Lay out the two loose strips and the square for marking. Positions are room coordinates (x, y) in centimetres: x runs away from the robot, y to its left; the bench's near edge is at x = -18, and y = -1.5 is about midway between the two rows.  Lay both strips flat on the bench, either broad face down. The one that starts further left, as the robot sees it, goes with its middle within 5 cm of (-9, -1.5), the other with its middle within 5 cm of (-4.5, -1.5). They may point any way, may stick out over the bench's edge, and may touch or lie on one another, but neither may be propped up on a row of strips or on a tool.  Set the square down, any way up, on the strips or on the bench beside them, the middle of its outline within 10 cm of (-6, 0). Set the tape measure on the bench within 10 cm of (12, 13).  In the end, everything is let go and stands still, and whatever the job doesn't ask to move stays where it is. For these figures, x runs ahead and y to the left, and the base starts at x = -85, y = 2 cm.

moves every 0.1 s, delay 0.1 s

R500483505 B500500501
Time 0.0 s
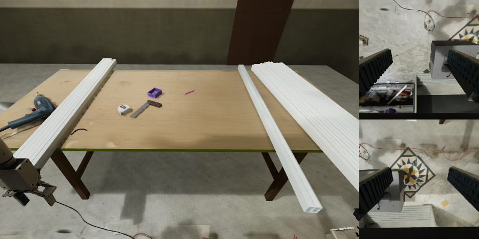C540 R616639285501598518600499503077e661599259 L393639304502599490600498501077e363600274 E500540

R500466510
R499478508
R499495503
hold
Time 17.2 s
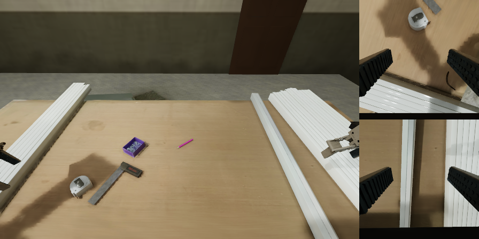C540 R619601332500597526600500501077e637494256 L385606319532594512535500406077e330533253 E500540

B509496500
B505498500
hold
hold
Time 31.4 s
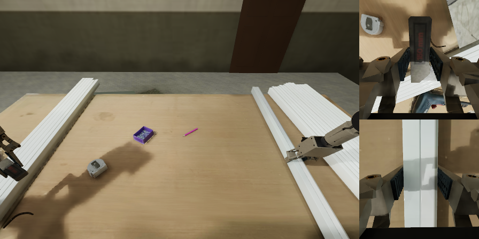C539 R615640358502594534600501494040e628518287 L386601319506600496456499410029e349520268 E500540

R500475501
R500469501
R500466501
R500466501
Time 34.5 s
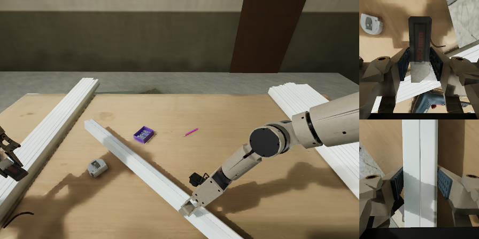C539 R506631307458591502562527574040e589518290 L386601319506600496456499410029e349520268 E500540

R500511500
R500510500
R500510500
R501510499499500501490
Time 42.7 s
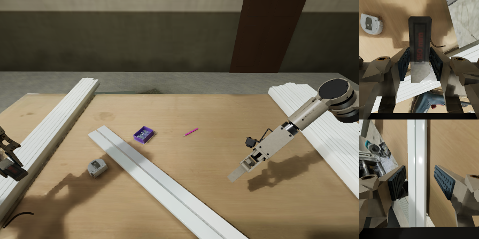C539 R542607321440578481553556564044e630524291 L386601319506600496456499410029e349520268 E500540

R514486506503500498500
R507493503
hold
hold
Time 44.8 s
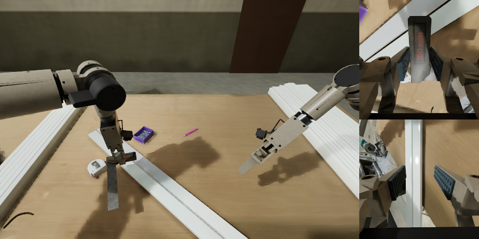C539 R545604322442579483554553565044e632521289 L459623342498600506536506407029e414536293 E500539

L561524478499489495490e539524493
L552521477499490495490e531519492
L542516479498492496490e527517491
L530511483498495498490e520513492
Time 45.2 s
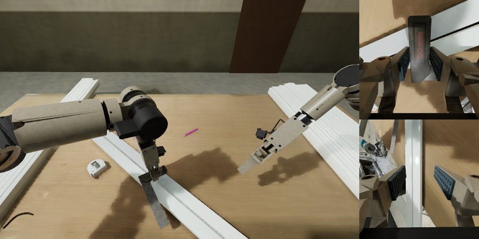C539 R545604322442579483554553565044e632521289 L482632333505600505551502414029e428545291 E500539

L517507490499497499490e512508495
L506503496e503502499
hold
hold
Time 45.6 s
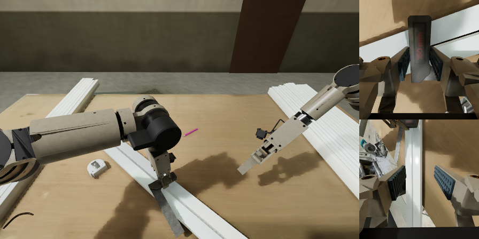C539 R545604322442579483554553565044e632521289 L487634330506600504553500415029e432548289 E500539

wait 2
L500504500
L500509500500501500490
L499509500
L499507500
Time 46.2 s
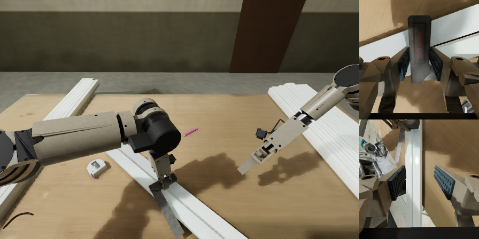C539 R545604322442579483554553565044e632521289 L487637330506600504552500415029e432549289 E500539

L500506500
L500505500
L500503500
L500503500
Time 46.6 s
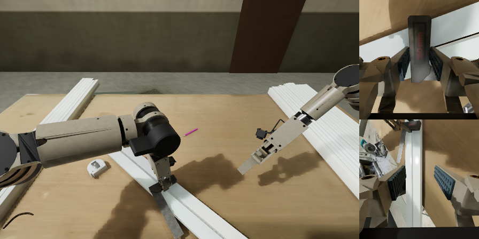C539 R545604322442579483554553565044e632521289 L487639330506600504552500415029e432550290 E500539

L500502500500500500514
L500500499500500500510
L500500500500500500508
hold
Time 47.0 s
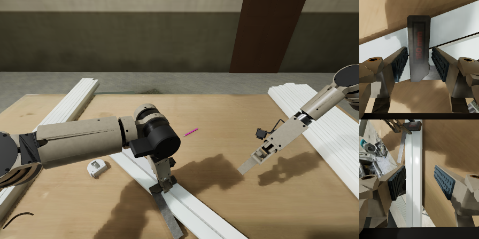C539 R545604322442579483554553565044e632521289 L487639330506600504553500415038e432550290 E500539

hold
hold
L500495499
L499491499
L498484500500500500538
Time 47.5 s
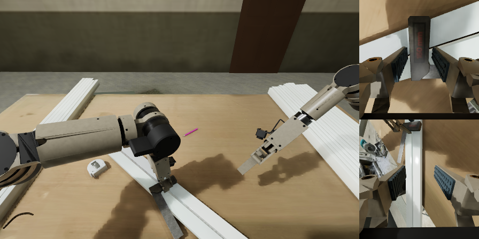C539 R545604322442579483554553565044e632521289 L486638330506600504552500415038e432548289 E500539

L498479500500500500538
L495473501500500500525
L492468500500500500508e488484502
L490468500e485483503
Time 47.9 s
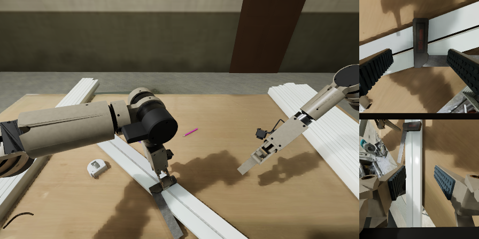C539 R545604322442579483554553565044e632521289 L484626329505600503552500415075e429543289 E500539

L489469501
L491476501
L493483501
L496491501
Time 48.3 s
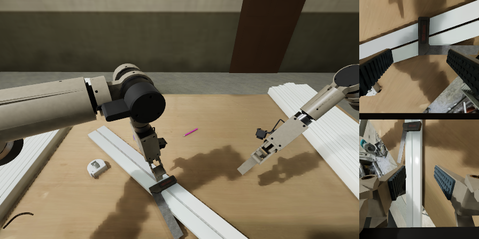C539 R545604322442579483554553565044e632521289 L480615330505600503552500415075e425537290 E500539

L500498500
hold
hold
L498500502500500499500e496499502
L494500506499502498500e489500504
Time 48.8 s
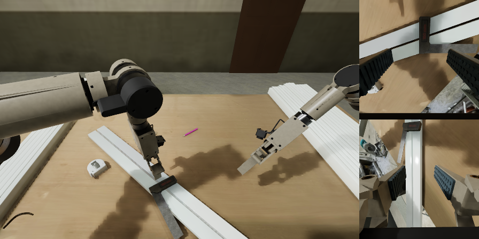C539 R545604322442579483554553565044e632521289 L479615330506600503552500415075e422537290 E500539

L488501511499505496500e483502507
L482503515499506494500e473502510
L476504518499507494500e468504511
L470506520499508493500e463507511
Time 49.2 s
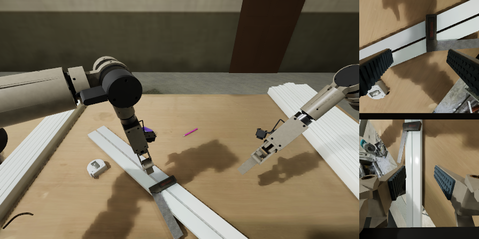C539 R545604322442579483554553565044e632521289 L472616336514599501543495410075e412538294 E500539

L466509521499508491500e457509510
L462511520500509490500e453510508
L458513519502509491500e451512505
L455514517503508491500e450514501
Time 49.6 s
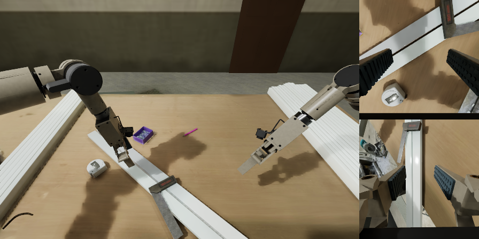C539 R545604322442579483554553565044e632521289 L455621345528596499528491404075e393542297 E500539

L455515513503508491500e451515497
L455517511504507492500e454516494
L457517508504506493500e457515491
L460516504504505494500e462514489
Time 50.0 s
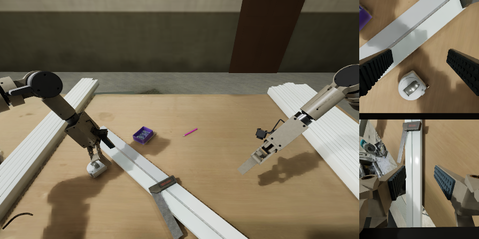C539 R545604322442579483554553565044e632521289 L435628350540592501515494401075e373549295 E500539

L465514502505504494500e466512488
L471512501504503496500e473510489
L479509500503502498500e483508492
L489505499e490504495
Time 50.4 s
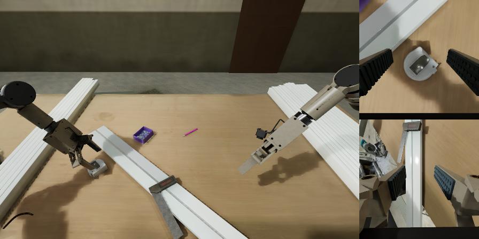C539 R545604322442579483554553565044e632521289 L423633350546589504509500400075e361553291 E500539

L496501500e497501498
hold
hold
hold
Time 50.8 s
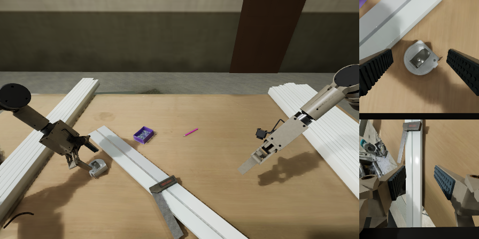C539 R545604322442579483554553565044e632521289 L422633351546589504509500400075e358553289 E500539

hold
L499501500500493499500
L499503500500486499500
L498503500500485500500
L498502500500485500500
L499502500500485500500
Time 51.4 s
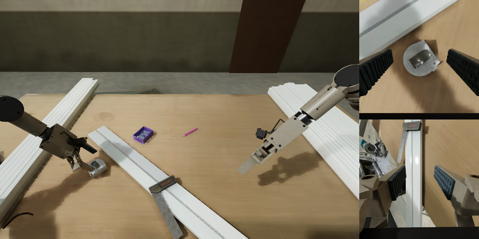C539 R545604322442579483554553565044e632521289 L421635351545588515532500405075e353552286 E500540

L499502500500486500500
L498502500500486500500
L498502500500486500500
L499502500500488500500
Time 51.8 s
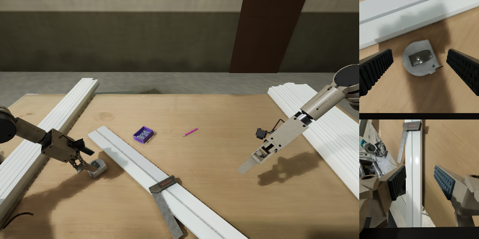C539 R545604322442579483554553565044e632521289 L421636351540588525553500415075e350549283 E500540

L499502500500488500500
L499502500500488500500
L499503499500489500500
L499503499500490500500
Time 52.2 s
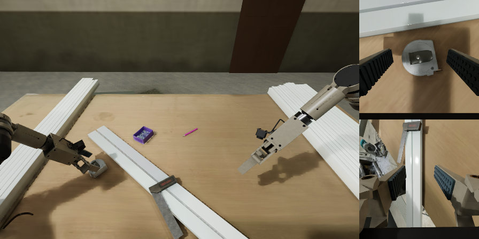C539 R545604322442579483554553565044e632521289 L421637351535588532568500426075e350546283 E500540

L499502500500491500500
L499502500500493500500
L500503500500494500500
L500505500500497500500
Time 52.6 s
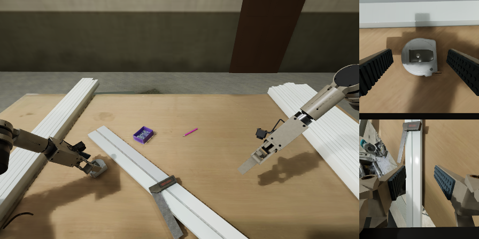C539 R545604322442579483554553565044e632521289 L420638351531588536576500435075e350546283 E500540

L500506500
L500506500
L500506500
L500506500
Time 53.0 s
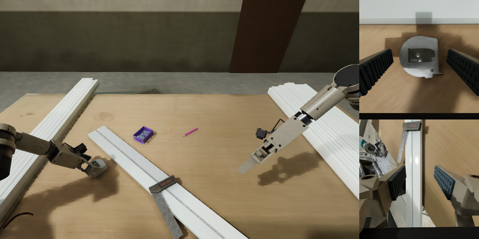C539 R545604322442579483554553565044e632521289 L420641351531588536576500435075e350548283 E500540

L500505500
L499504500e498509500
L499504500e498509500
L500504500
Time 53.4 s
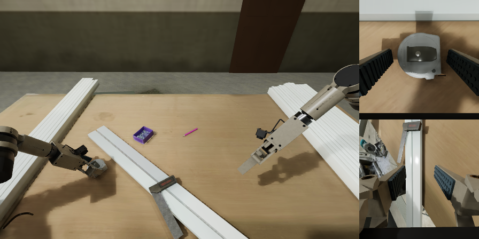C539 R545604322442579483554553565044e632521289 L420643351531588536576500435075e350550283 E500540

L500502500
L500501500500500500460
L500500500500500500460
L500500500500500500460
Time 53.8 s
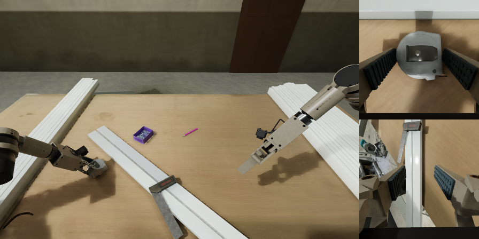C539 R545604322442579483554553565044e632521289 L420643351531588536576500435059e350551283 E500540

L500500500500499500460
L500500500500499500460
L500500500500500500460
L500496500
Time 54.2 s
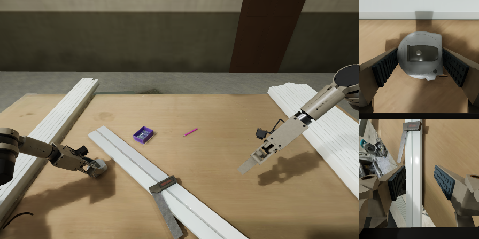C539 R545604322442579483554553565044e632521289 L420643351531588536576500435059e350550283 E500540

L500493500
L500487500
L500481500
L500474501
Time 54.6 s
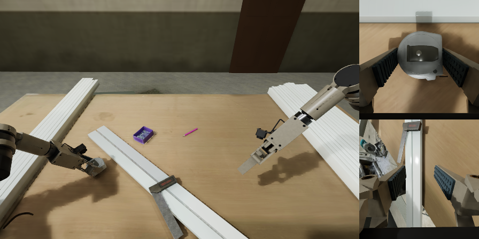C539 R545604322442579483554553565044e632521289 L420638351531588536576500435059e349548283 E500540

L500469501
L500482501e498497497
L500496502e498505500
hold
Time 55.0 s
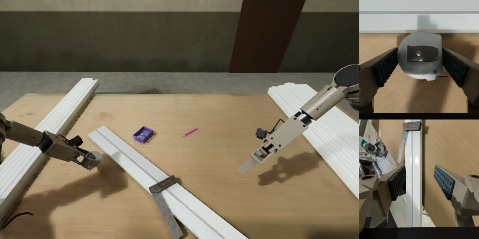C539 R545604322442579483554553565044e632521289 L420631351531588536576500435059e349544281 E500540

hold
hold
L501500502e503499502
L506501507499499501490e511498508
L513503514499499502490e522497515
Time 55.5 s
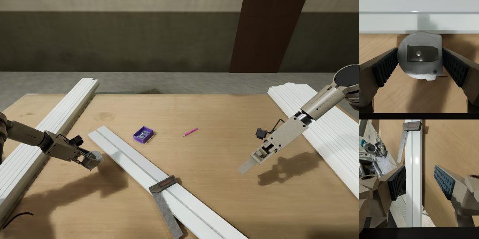C539 R545604322442579483554553565044e632521289 L421631352530589536577500436059e353544284 E500540

L521505520499499503490e532496520
L528505523499498503490e542497523
L537505523499498502490e548498522
L546504522499498502490e555501520
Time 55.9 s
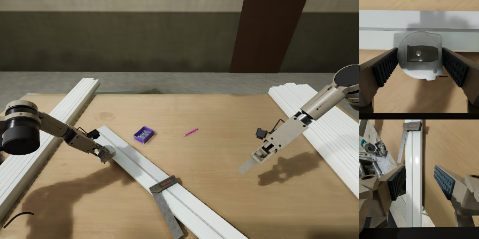C539 R545604322442579483554553565044e632521289 L434633363526590535579501438059e369543292 E500539

L554503520e559503517
L560502514501500500490e560504511
L562501508502500499490e558506506
L562501503e555508501
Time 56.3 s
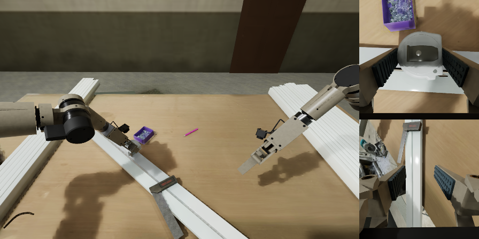C539 R545604322442579483554553565044e632521289 L459634370525590536579502439059e394545298 E500539

L558500499501500498490e550509498
L551499495501501497490e539507496
L537499494500501498490e529506495
L521500496e517503497
